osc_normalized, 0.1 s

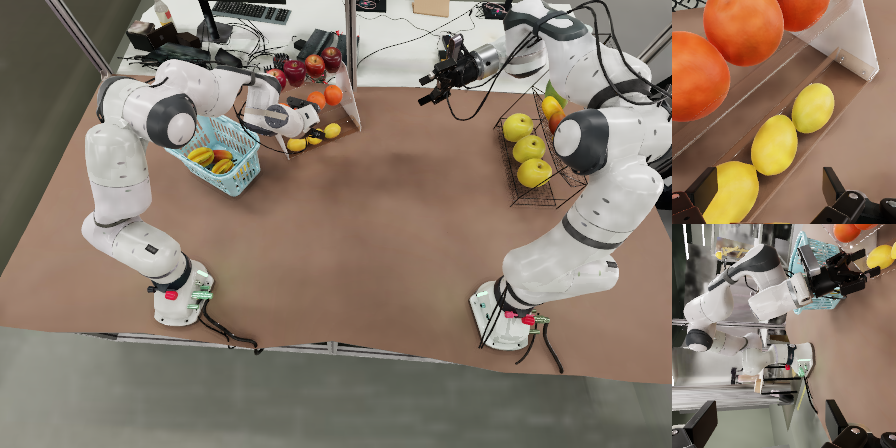R 511 -202 407, -41 88 -25, 18 -20 -96, 89. L 599 158 102, 55 -18 -81, -28 -96 2, 89. Camera -286 2 1112, 44 2 -90, 7 -100 1

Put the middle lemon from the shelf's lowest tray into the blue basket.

[0.000, 0.000, 0.000, 0.000, 0.000, 0.000, -1.00, 0.000, -0.003, -0.003, 0.000, 0.000, 0.000, -1.00]
